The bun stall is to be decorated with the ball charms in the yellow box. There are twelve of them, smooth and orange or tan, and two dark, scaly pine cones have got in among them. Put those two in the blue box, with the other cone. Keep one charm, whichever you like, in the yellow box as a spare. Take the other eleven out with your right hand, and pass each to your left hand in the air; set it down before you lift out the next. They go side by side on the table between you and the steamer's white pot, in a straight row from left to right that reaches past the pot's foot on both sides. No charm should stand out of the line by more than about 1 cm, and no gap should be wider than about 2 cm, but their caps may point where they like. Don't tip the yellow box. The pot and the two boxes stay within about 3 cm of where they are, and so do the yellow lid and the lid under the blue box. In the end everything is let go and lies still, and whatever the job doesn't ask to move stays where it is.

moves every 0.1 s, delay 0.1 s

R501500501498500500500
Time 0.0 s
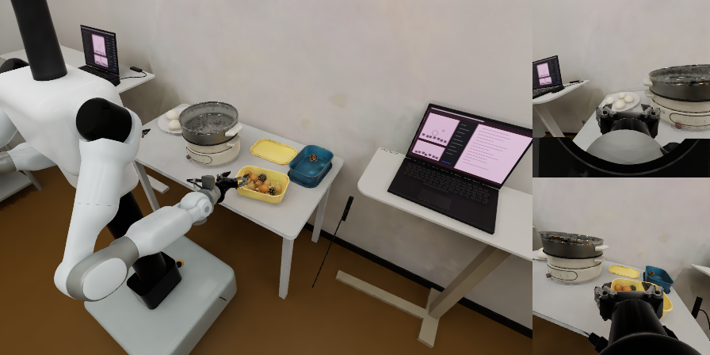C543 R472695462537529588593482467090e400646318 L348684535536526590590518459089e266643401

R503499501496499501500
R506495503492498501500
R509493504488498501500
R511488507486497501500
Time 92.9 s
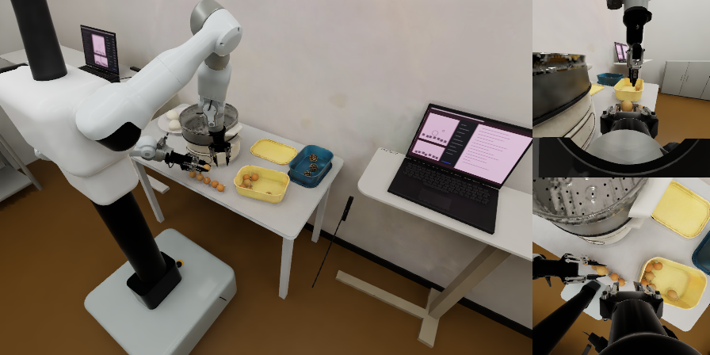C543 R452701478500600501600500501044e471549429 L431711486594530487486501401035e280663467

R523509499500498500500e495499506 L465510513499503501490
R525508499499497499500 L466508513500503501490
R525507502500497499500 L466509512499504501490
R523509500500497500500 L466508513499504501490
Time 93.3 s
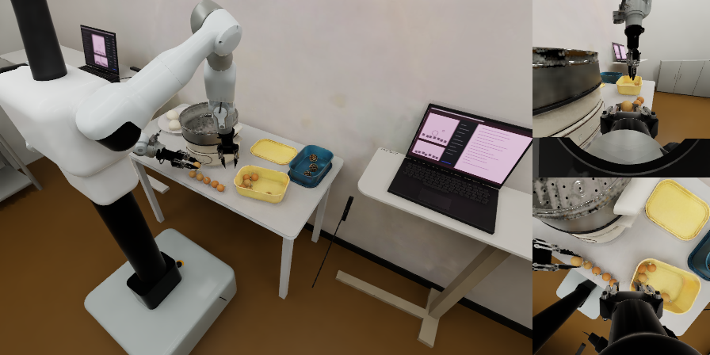C543 R461704478500600501600500505044e470550430 L418713493594530482481501402035e273658471

R522509498500498500500e496502507 L465510513499504501490
R523509498499498500500e493501510 L469513511499503501490
R524508499499497499500 L474517509499502502490
R515505500 L484513503
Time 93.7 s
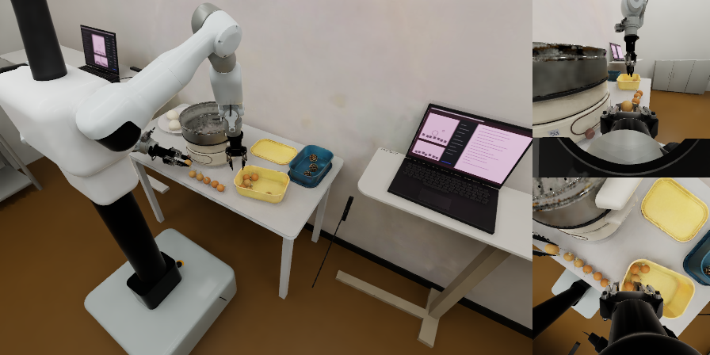C543 R470707478500600501600500510044e470551432 L406716498592531477476501403035e269654473

R510505499500499500500 L491515501e502504494
R509504500e494500507 L495516498e505507493
R510504499e493499508 L494519497499501500490
R508503498499499499500 L494517497
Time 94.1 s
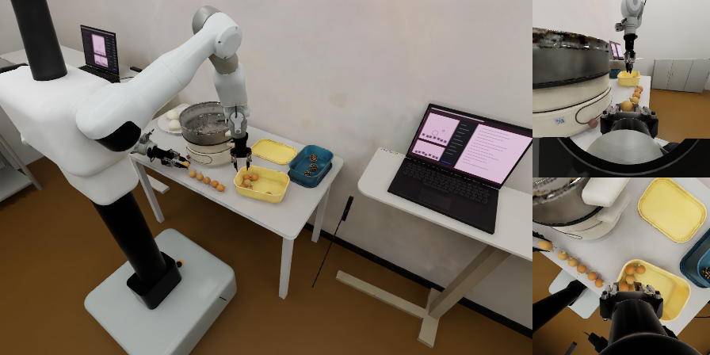C543 R473709478500600501599500510044e470552433 L404721500592531477475501403035e270655473

R506502500 L497514497
R505502500 L500509499
R505502499500499500500 L501508498
R505502499 L501508498
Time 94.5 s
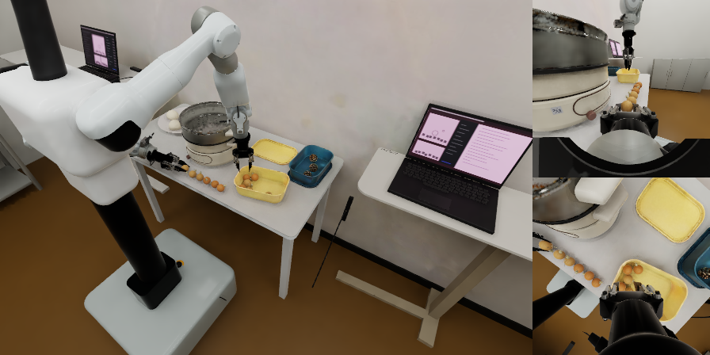C543 R475709478500600501599500512044e469552434 L403725499592531476475500403035e271656472

R505502499e497500504 L501508498
R504502499e496500504 L501508498
R503501499 L501505498
L501502498
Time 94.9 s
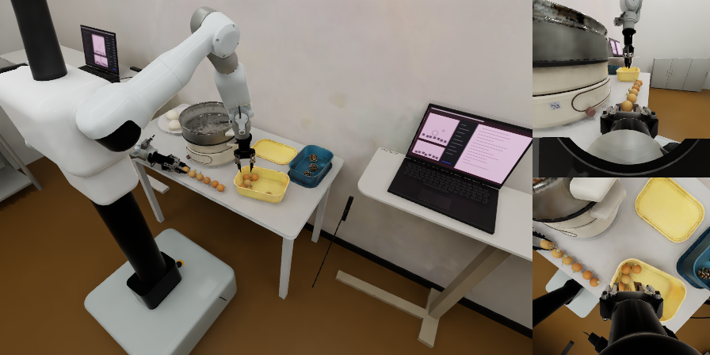C543 R477710478500600501599500512044e468552435 L403727499592531476475500403035e273657472

L500501498
L500501498
L500501498
L500501498
L500501498
L500501498
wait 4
R500513500500496500500 L499501499500500500514
R500526501500493500500 L499501500500500500509
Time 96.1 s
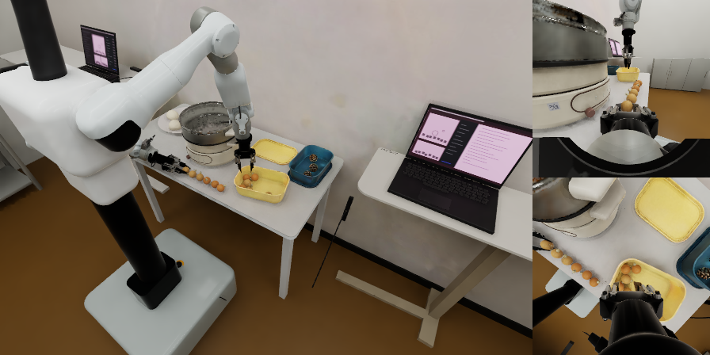C543 R477711479500600502599500514044e468555436 L403728499592531476474501403037e273657472

R499532498499496500500 L500500500500499500520
R499530498 L500498502500499500514
R499524498e509522502 L499495501500500500509
R499519499e509519499 L498494501
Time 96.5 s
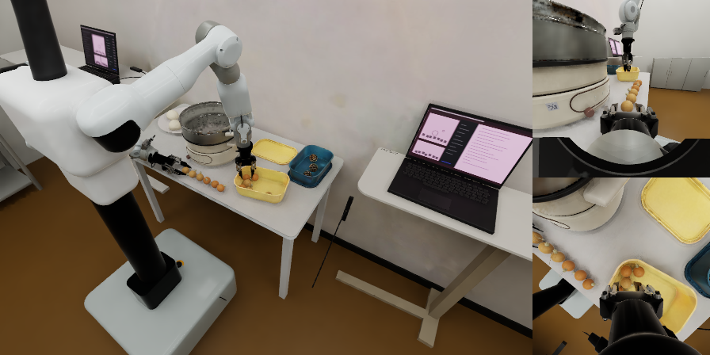C543 R477722478501600501598499518044e470562439 L403727499592532476474501403057e272657472

R499513499 L496488501
R500508499 L495483500
R500504500 L494477500
L496473499
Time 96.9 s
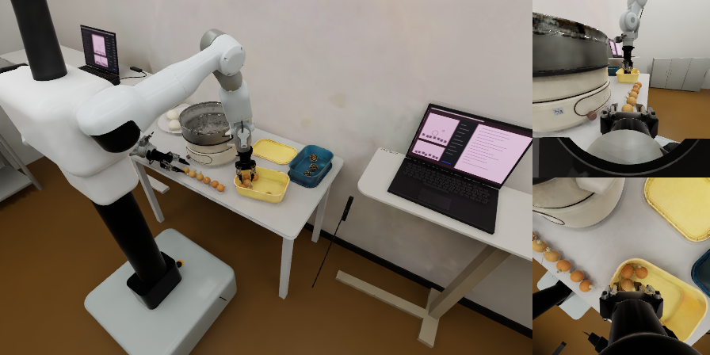C543 R477726478500600500598500518044e471566440 L401721499592532476474500403057e269654473

R500501500 L501474497500498499500
L505477494
L511483488500498500500
R500501500 L515486489500497500500
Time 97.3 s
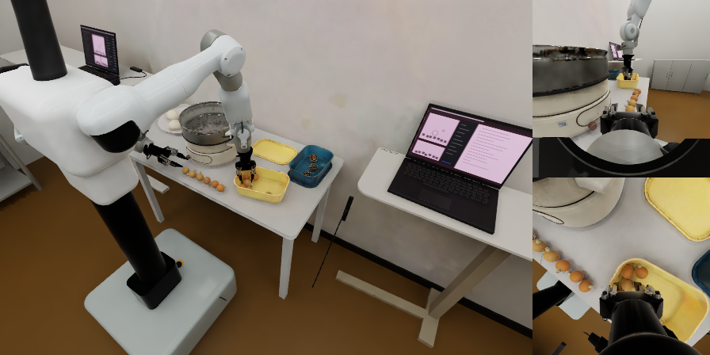C543 R477726478500600501598500518044e471567440 L403713498592532478477501403057e266652472

R500501500500500500479 L519488485500497499500
R500501500500500500479 L521491483500497499500
R501500501500500500485 L522492481499497500500
R501500500500500500489 L521491482499497500500
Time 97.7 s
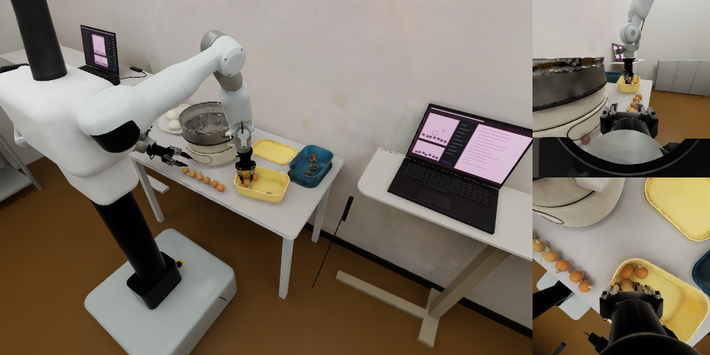C543 R477727478500600501598500518036e471567439 L412709493593532483482501402057e267654469

R500495500500500500489 L521490483499497499505
R500489499500500500489 L521492483500497499505
R500475501 L521492483500497500500
R501465501 L520492483499497500500
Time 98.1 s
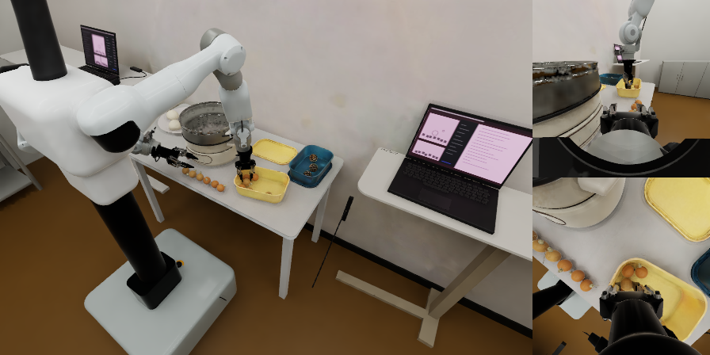C543 R476723477500600500598500518036e471564438 L420706487594532487486501401061e270657466

R502473502 L513494489
R499473501501501500490 L513495489500498500500
R493468499500503500490 L516494489500497500500
R495475502 L513492488
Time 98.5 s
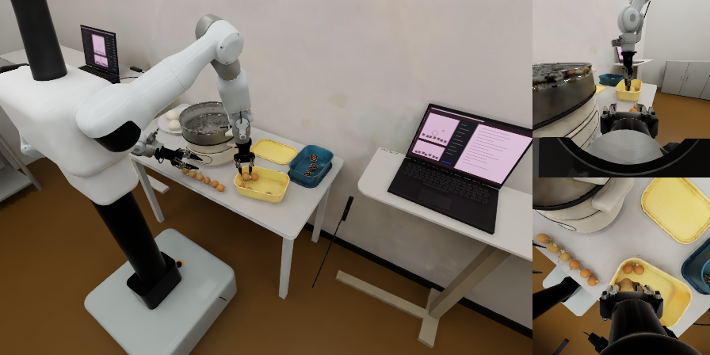C543 R475711477500600500599500516036e470555435 L427703483594531491490501401061e274661463

R488483503501503499490 L513494490500498500500e509508489
R478486499500506500490 L518494490500496500500e513511486
R468488499500507501490 L523491485499497499500
R467491500500508500490 L521496486500498500500
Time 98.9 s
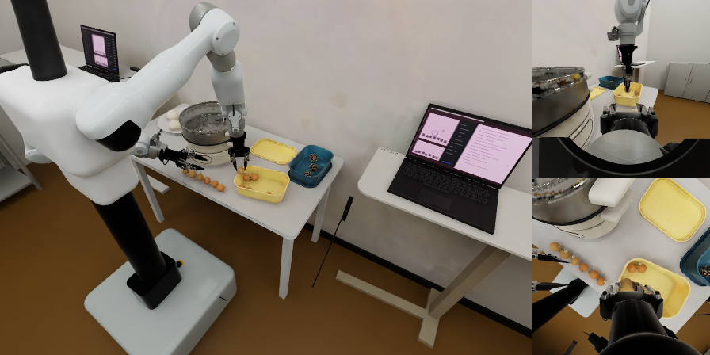C543 R468706477500600501600500507036e468549433 L434702479595532494493500400061e279665459

R464494499500507500490 L523497491
R466495501500506500490 L524497497500498499500
R478497500500503500490 L516499501
R483497501500501500490e501500499 L512501501
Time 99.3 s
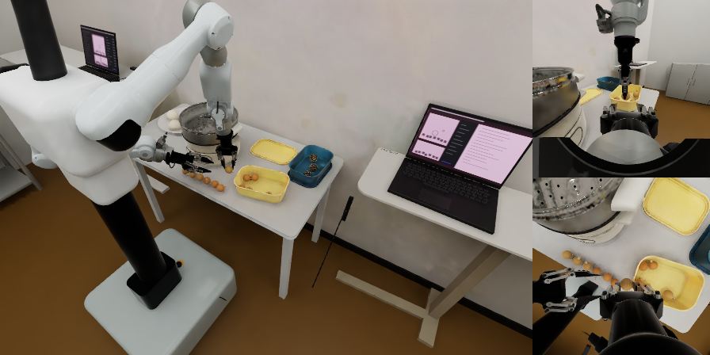C543 R456704477500600501600500498036e465547435 L441701475595531495495499400061e285668457

R484498501500502500490e504502497 L512502503
R481499501 L512502503
R484500499 L510501503
R490500499 L507500503
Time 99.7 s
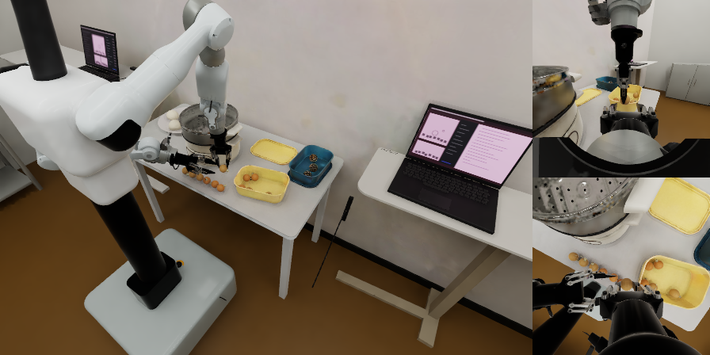C543 R450704477500600501600500496036e466548434 L445703475595531495495499400061e289670456

R492500500500500500490e508506496 L506499503
R493500500e510507494 L506500503
R490500500 L507500503
R491500499 L507500503
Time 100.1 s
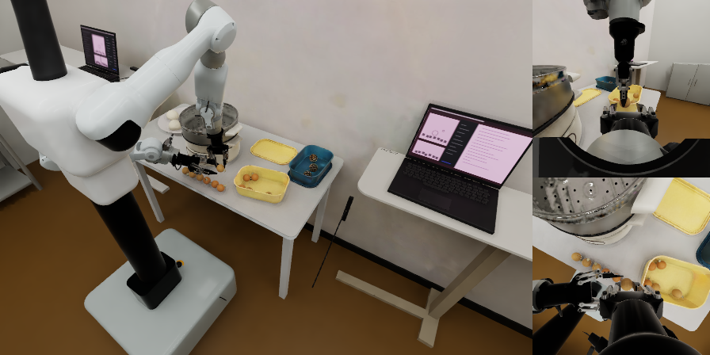C543 R448703477500600501600500496036e467549434 L447703475595531495495499400061e291670457

R491500499 L507500503
R493501499e505506498 L505499503
R496501500e506506497 L503499503
R497501499 L502498504
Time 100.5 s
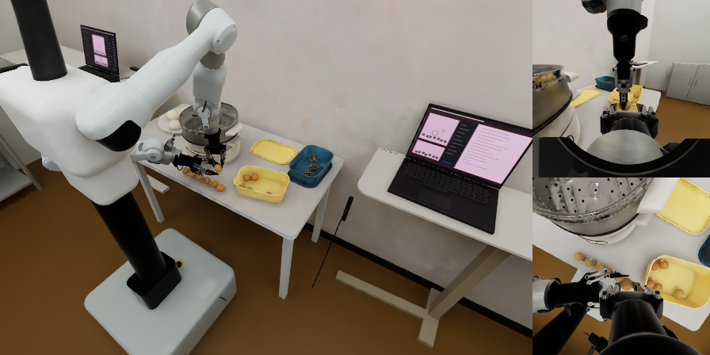C543 R445703477500600501600500496036e468550434 L449704474595531495495499400061e292671457

L502498504
L502497503
L502498503
L501498502
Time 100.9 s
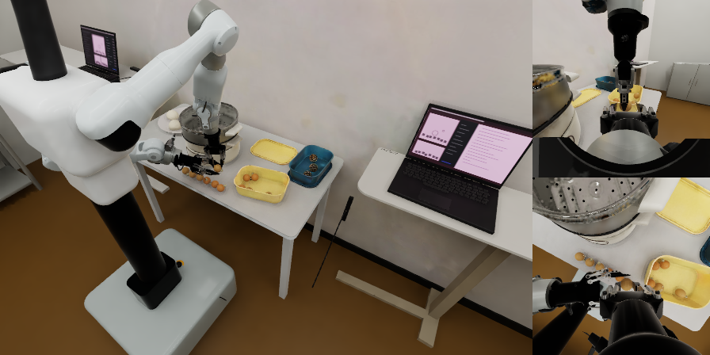C543 R445704477500600501600500496036e468550433 L449704475595531496496500400061e292671457

L501499501
L500499501
hold
L500499502500500500494
L500499503500500500494
L500499503500500500463
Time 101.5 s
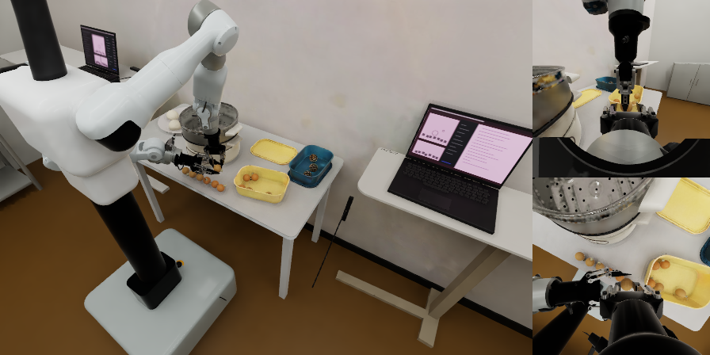C543 R445704477500600501600500496036e468550433 L449703476595531496496500400057e293671457

L500500502500500500467
L499501501500500500477
L499501501500500500489
L499501501500500500489
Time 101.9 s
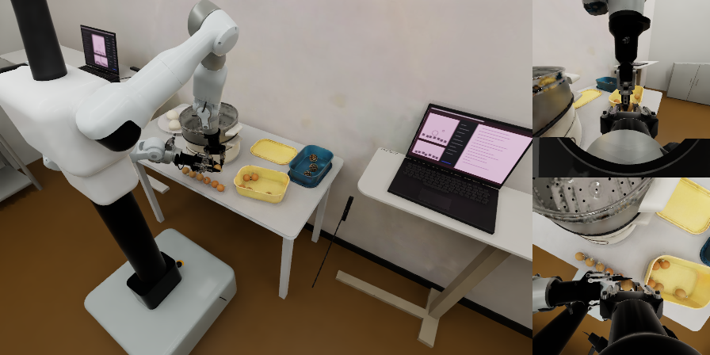C543 R445704477500600501600500496036e468550433 L449703476595531496496500400035e293671457

L499501501500500500489
R500500500500501500514
R500499500500501500510
R500497500500500500507 L500504501
R501495501e504500494 L501507500
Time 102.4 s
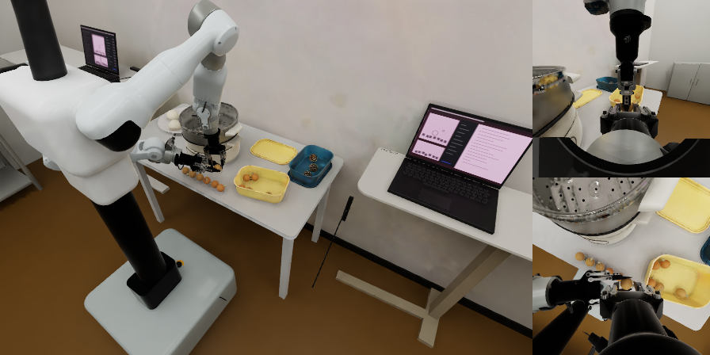C543 R445703477500600500600500495044e469550433 L449704476595531496496501400035e293671458

R503491502e505498492 L497513501
R504489502 L493516502
R510490500500499499500 L484517506500502501490
R515492498 L477515509499503501490
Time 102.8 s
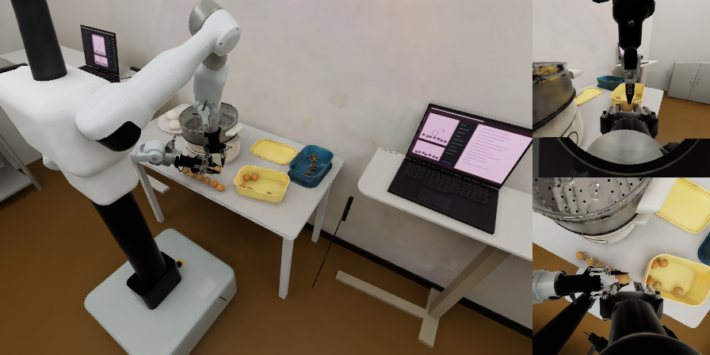C543 R446700476500600500600500497044e470549430 L447708478595531495494501400035e291670459

R522497496499499499500 L472510513499503501490
R527500495498499500500 L469507512499503501490
R529503496498499500500e497495499 L467506512500503501490
R530504495499499499500e494494503 L467506511500503500490
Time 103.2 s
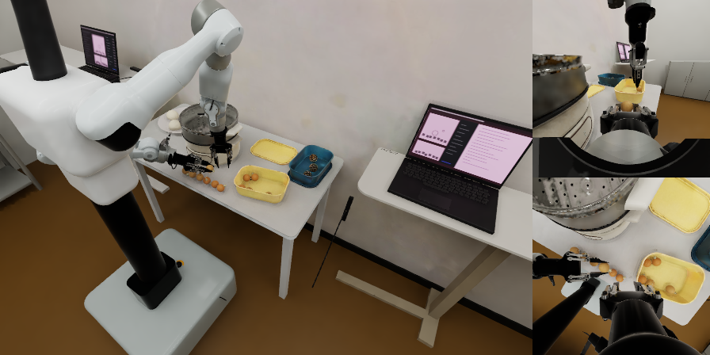C543 R455701473499600497600501499044e471549428 L435711485595531491490501400035e283666463

R532504494499498498500 L468505511499503500490
R530503495498498499500 L467508511499503501490
R530504494498499499500e494498506 L467507512499503501490
R529506494498499499500e490496510 L467508511499504501490
